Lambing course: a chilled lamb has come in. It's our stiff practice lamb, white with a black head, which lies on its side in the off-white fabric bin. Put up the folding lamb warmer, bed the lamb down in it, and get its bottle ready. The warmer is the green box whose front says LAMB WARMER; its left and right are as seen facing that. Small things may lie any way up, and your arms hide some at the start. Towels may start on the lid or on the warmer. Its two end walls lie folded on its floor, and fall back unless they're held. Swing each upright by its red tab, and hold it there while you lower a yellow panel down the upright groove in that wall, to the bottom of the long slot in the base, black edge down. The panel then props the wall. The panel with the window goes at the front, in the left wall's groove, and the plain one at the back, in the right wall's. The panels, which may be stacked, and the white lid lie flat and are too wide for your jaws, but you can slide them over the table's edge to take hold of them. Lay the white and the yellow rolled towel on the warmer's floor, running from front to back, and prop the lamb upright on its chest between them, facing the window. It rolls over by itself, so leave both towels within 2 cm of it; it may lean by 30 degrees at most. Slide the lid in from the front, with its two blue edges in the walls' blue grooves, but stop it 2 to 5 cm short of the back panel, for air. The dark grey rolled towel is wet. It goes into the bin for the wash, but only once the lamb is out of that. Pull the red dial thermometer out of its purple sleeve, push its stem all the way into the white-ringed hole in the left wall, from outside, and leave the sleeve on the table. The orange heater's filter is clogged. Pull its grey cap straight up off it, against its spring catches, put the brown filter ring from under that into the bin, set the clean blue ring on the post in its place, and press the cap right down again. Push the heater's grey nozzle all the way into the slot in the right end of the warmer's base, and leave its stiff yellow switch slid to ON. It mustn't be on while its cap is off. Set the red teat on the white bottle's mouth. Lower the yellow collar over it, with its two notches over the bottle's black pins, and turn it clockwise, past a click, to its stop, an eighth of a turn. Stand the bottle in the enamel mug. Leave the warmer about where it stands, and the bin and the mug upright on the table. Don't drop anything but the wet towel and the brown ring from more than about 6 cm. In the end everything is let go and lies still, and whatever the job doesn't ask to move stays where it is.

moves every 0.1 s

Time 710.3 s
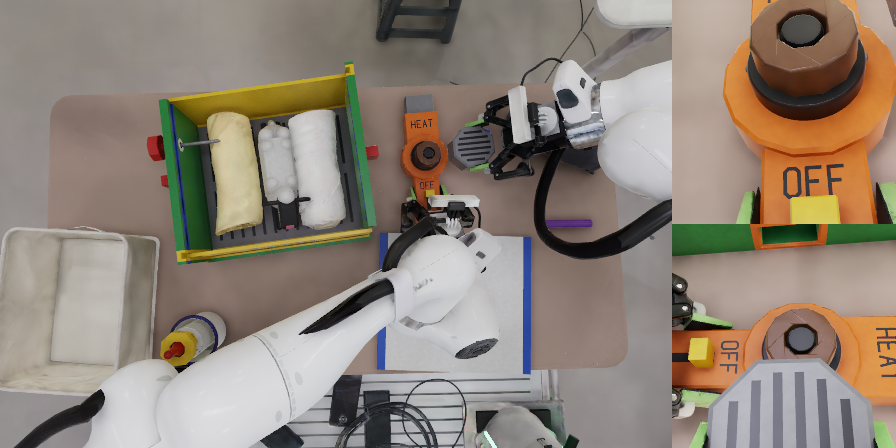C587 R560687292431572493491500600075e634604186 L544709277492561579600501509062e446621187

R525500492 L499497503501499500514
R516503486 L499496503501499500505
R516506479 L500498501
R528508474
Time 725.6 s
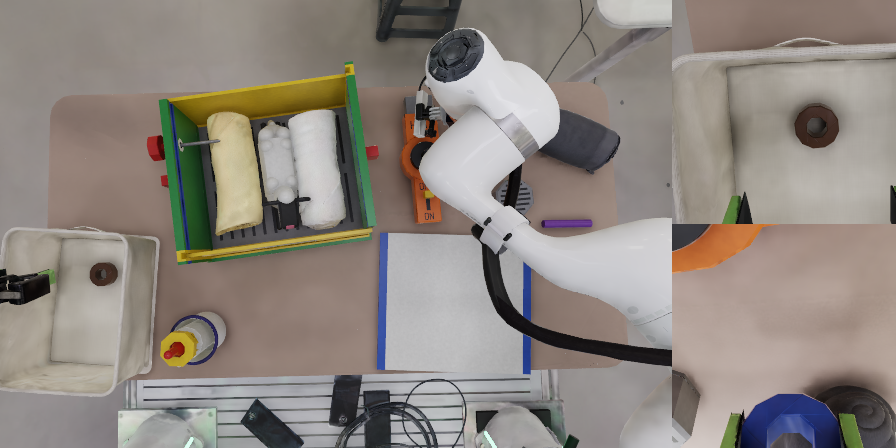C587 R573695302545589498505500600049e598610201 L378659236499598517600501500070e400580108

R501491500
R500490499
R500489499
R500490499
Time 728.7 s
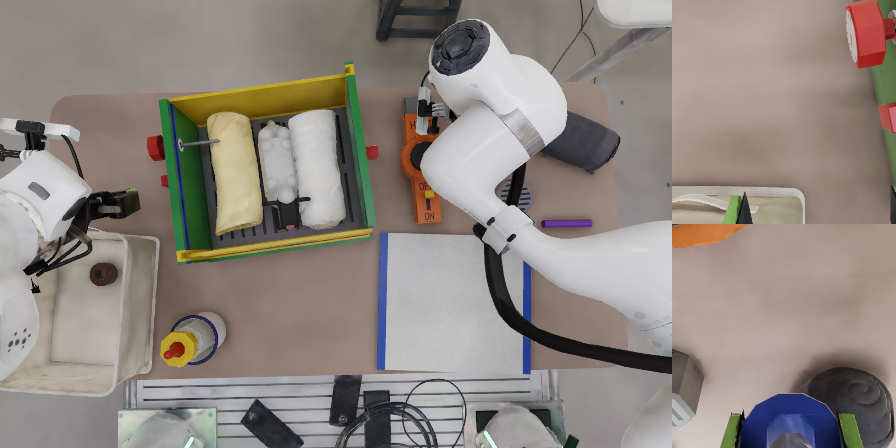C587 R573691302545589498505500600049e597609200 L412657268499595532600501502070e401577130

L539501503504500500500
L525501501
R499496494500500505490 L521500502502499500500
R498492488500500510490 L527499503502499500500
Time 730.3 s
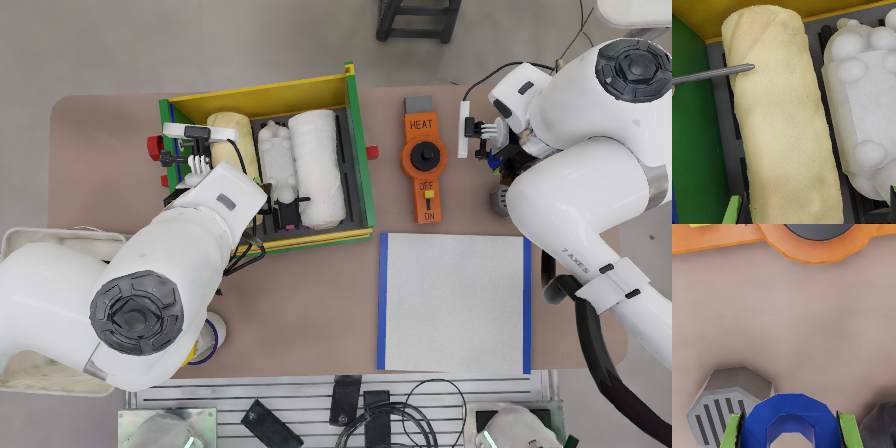C587 R570680286500600498503502600049e610590177 L460658272497589545600501504070e407577140

R500490487501500512490 L539499503503499500500
R500493489501500508490 L525500503
R495496491501500508490 L521500504502500501500
R494496494501500510490 L528499503503500501500
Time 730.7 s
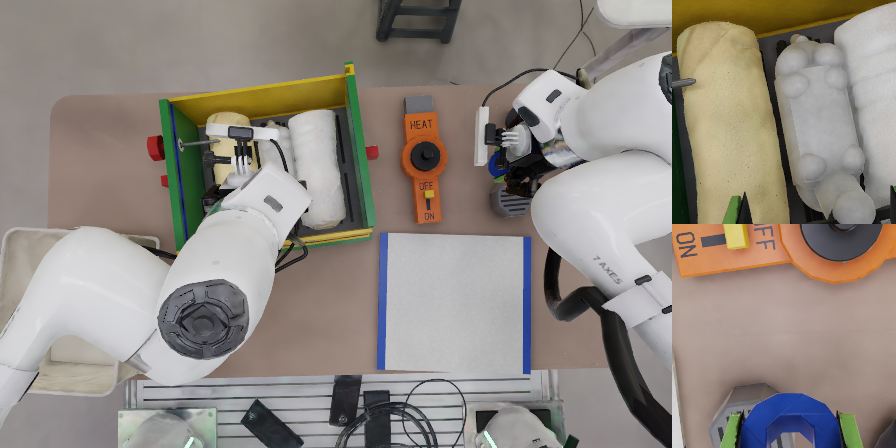C587 R569677282486599499503501600049e609586170 L472657273497587548600501504070e408578145

R497494492501500512490 L539499502503499500500
R498495493500500508490 L525500503
R495498496500499508490 L522500504502499501500
R493499498501499510490 L528500503503500501500
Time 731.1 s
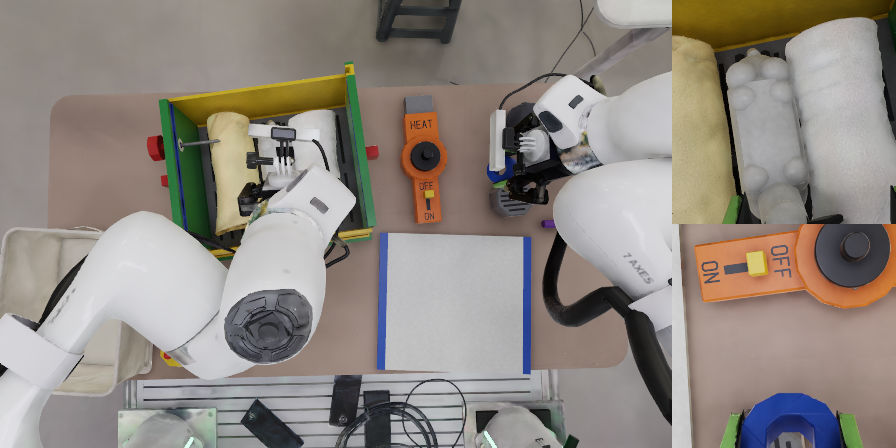C587 R567675280472596499502502600049e608585166 L484657274497586551600501505070e410580152

R494498498501500513490e496497493 L539500501503500501500
R496498497501500508490 L524500503
R492499499501500508490 L521499505502499500500
R491501502501500510490 L528499503503499500500
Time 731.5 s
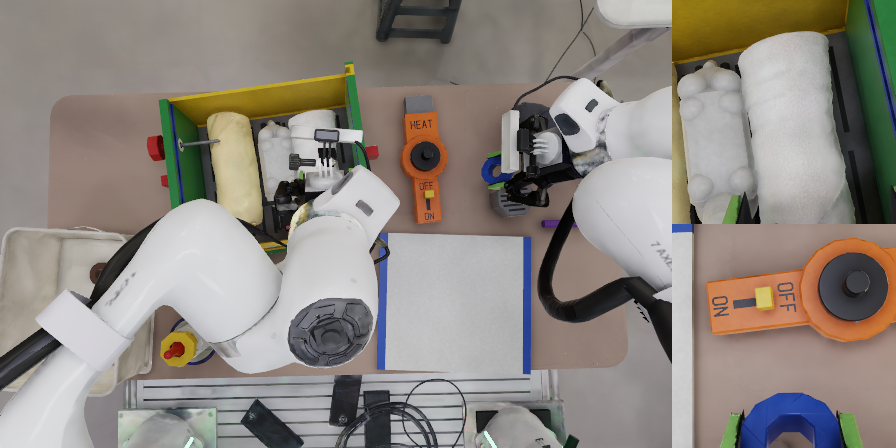C587 R564674279459591500502501600049e607584165 L496657276497584554600501505070e412583160

R492502504501500512490 L539500501504499501500
R495502503500500508490 L526500502
R491502504500500508490 L523499505502499500500
R489503507501500510490 L527499504502499500500
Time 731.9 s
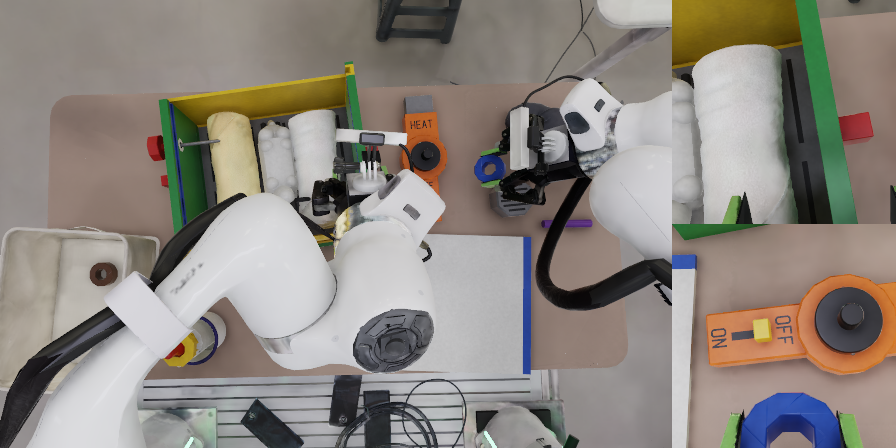C587 R560675281447585500501501600049e611585167 L508657277496582557600500506070e417587167

R488505510501500513490 L537501502503500501500
R493504507500500508490 L526501502
R491503507500499508490 L522502502503499500500
R487503509501500510490 L526506500503499500500e520511505
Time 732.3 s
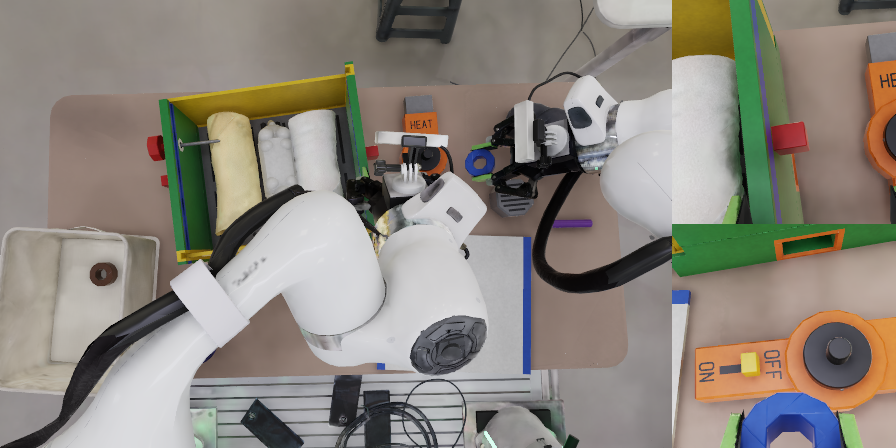C587 R556676284435576499501501600049e616588171 L520658277496580560600500507070e423592173

R485506512501500513490 L537512495504499501500e527517507
R492505509501500508490 L525508497503499501500
R491502508500500508490 L515511497503499501489
R488502509501500510490 L514518493503500500489
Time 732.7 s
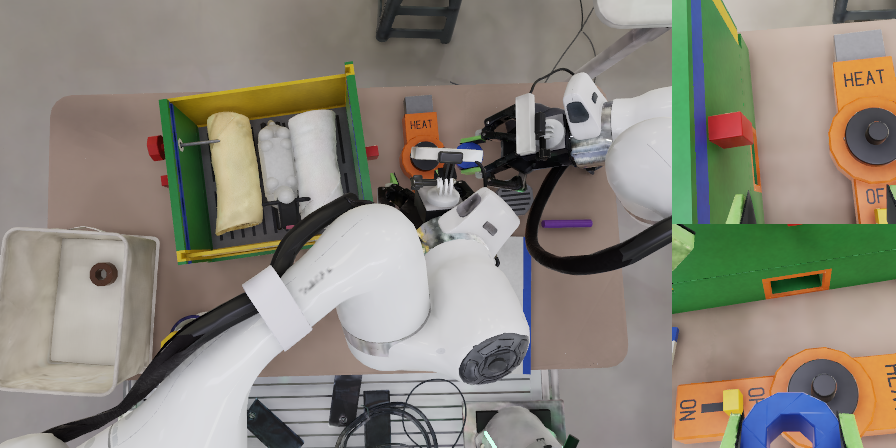C587 R551677287425566500500501600049e622592177 L530663275495577563600501507063e430596175

R486507511501500513490 L524527485504500500492
R493506509500500508490 L517518490
R490505508500500507490 L510515493502499501491
R485506509501500509490 L509519491502499500491
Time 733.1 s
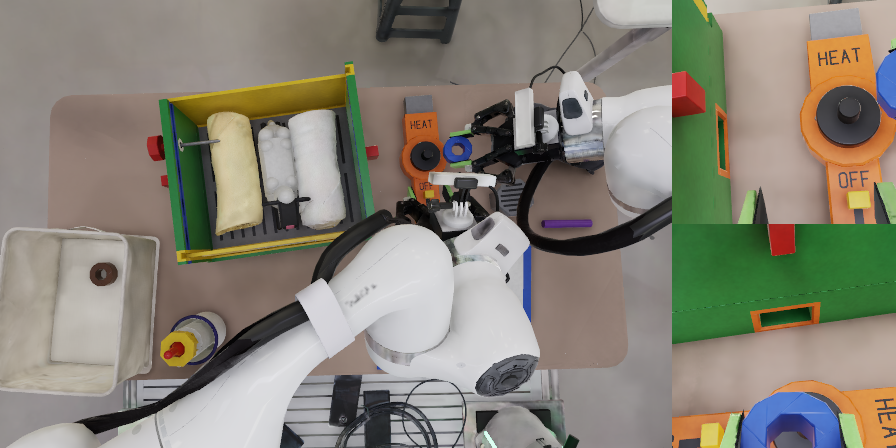C587 R547680290417556500500500600049e627598182 L536672271494575566600501508053e434600176

R483512511501500512490 L515530483503499501494
R491511509501500509490 L511522487503500501500
R494507505500500504490 L507513493503500500492
R493507502 L505511495502500500492
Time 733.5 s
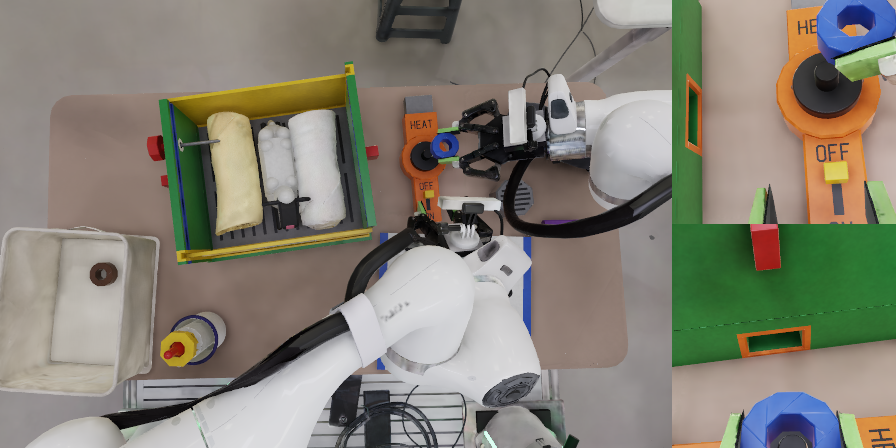C587 R543684293412547499499500600049e632605188 L541681266494573568600501508044e438602176

R493511501 L507515492502500500494
R496512502 L507512493
R498508501500500501490 L504507496
R498506501 L503506498
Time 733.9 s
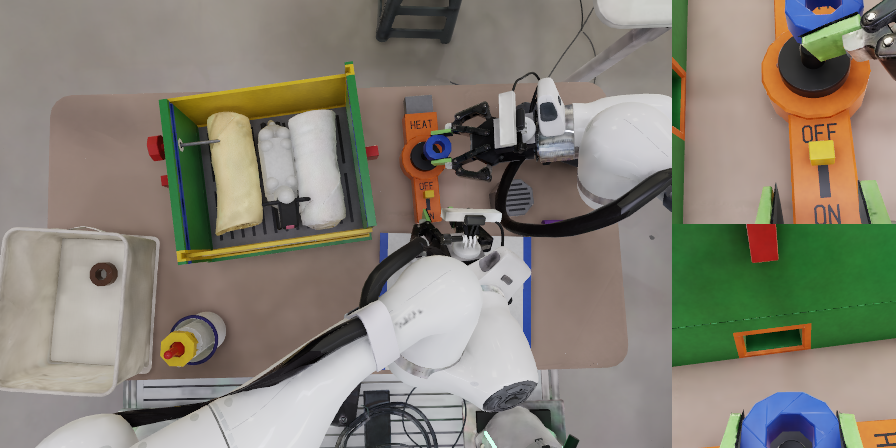C587 R541687293411546499499500600049e632606190 L543685263494572569600500508042e440604176

R497506501 L503506497501499501500
R498506502 L504505497
R497505502 L503504497502500501500
R498505502501500501490 L503505498
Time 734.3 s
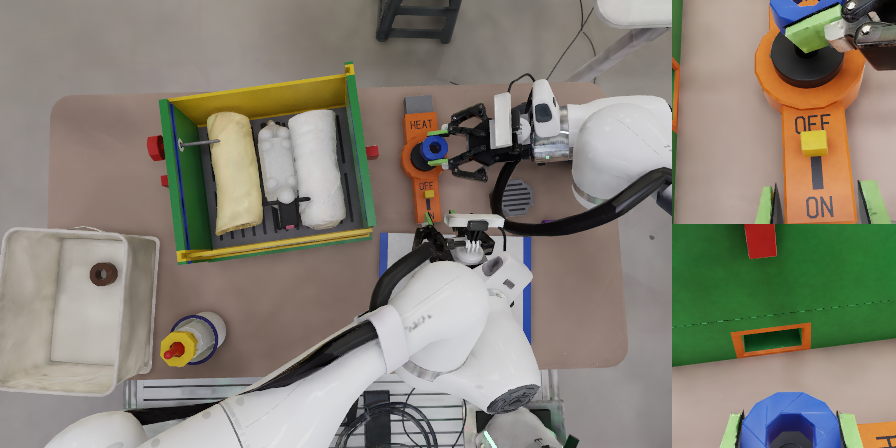C587 R540689293411546499499500600049e632608191 L545688262493571570600501509042e442605176

R499505501 L501505498
R500503501 L501502499
hold
hold
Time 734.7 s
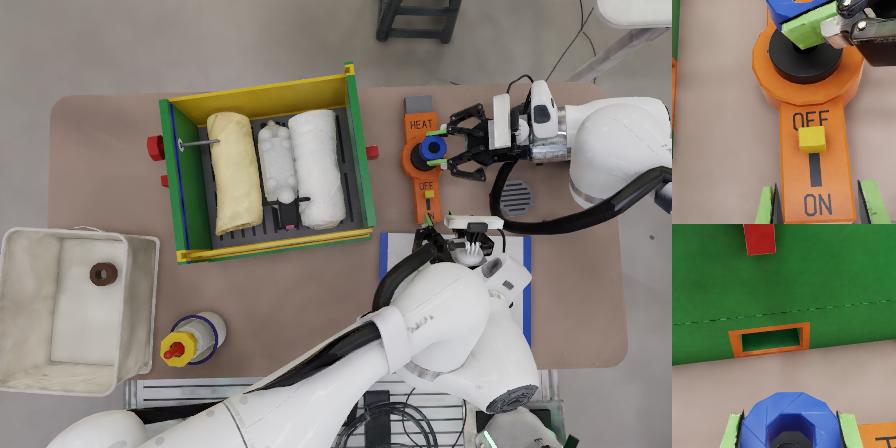C587 R539690293411545500499499600049e632608192 L545689262493571570600501509042e442606176

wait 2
R500503499
R499506499499501499490
R498508498
R498507499
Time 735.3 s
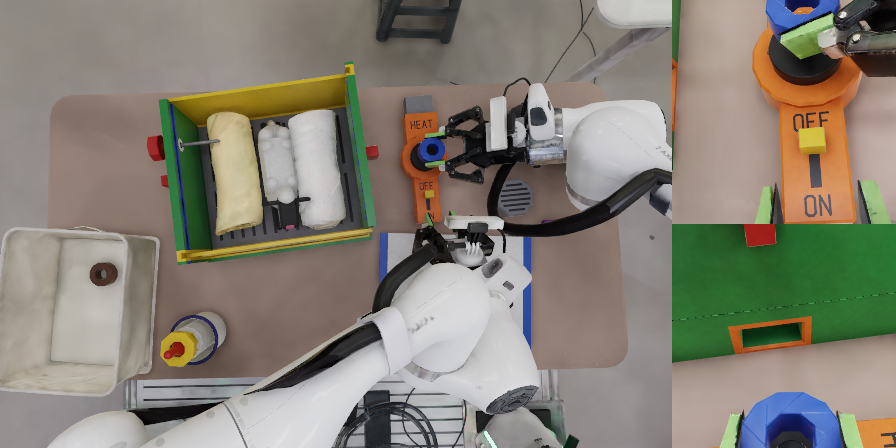C587 R539692292411546500500500600049e632609192 L545688262493571570600501509042e442606176

R499507500
R500507501
R500508501
R500508501
